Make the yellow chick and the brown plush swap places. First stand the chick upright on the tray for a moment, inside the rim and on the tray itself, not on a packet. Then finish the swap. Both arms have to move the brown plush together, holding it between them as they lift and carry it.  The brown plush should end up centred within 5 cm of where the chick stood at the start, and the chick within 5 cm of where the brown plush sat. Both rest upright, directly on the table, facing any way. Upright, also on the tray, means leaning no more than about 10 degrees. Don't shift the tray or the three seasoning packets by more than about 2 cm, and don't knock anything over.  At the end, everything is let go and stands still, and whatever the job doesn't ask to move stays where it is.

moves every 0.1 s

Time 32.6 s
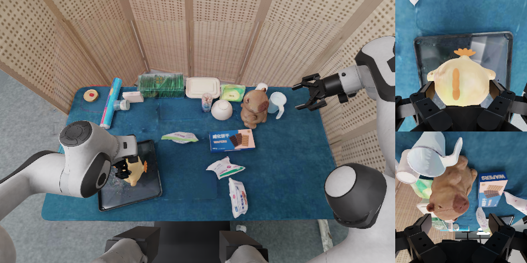C569 R599665350430572503496500400085e589593246 L430681285500600500522500402078e420554186

L501500503500500500460
L501500502499500500460
L501496502499500500460
L501491502499500500460
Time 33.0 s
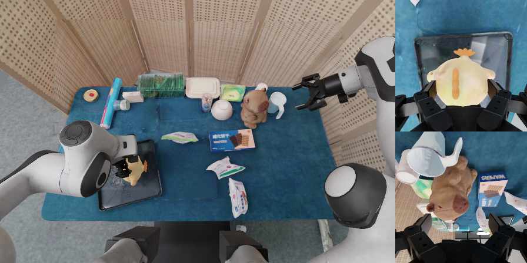C569 R599665350430572503496500400085e589593246 L430681286500600500522500402074e420554186

L501479502
L501468502
L501457501
L502449500
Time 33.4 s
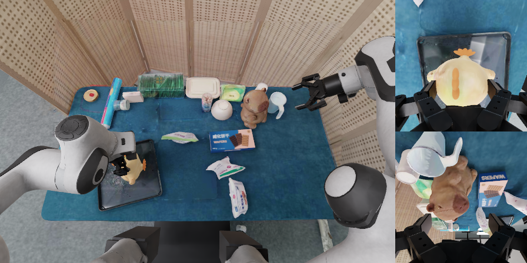C569 R599665350430572503496500400085e589593246 L429676287499600499522500402074e419555184

L503458498
L503470496
L504482495
L504489494
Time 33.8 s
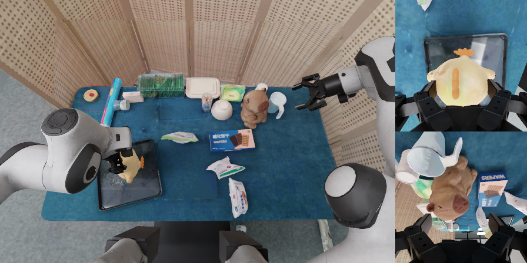C569 R599665350430572503496500400085e589593246 L429669288500600501522501402074e418555179

L504491494
L504491495
L503491496
L502492498
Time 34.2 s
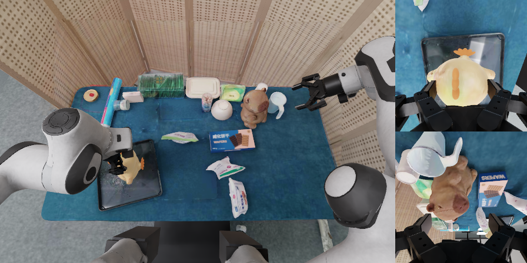C569 R599665350430572503496500400085e589593246 L430668286499600499521499402074e418556179

L501495499
L500498500
hold
hold
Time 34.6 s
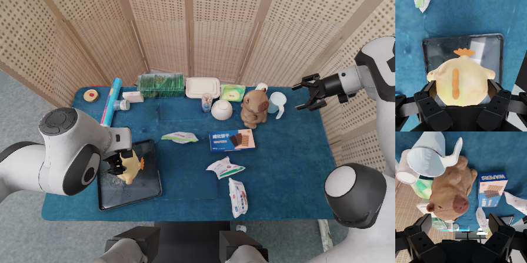C569 R599665350430572503496500400085e589593246 L430666286499600500521500402074e418556177

hold
hold
hold
L499502501
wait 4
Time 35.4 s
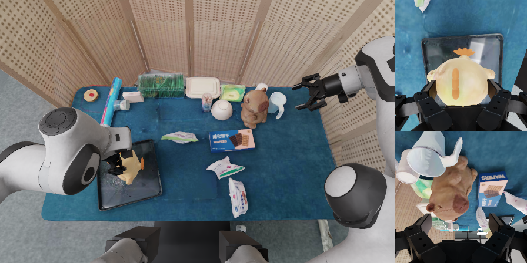C569 R599665350430572503496500400085e589593246 L430667286500600499522499402074e418556177

hold
hold
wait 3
L500499512
L500499523
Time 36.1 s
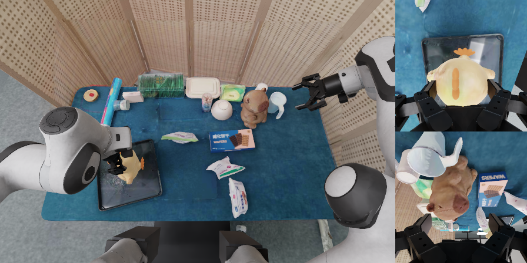C569 R599665350430572503496500400085e589593246 L430666287500600499522499402074e419555179

L500500542500496500490
L500502557500494501490
L500504570499491502490
L499506578498490502490
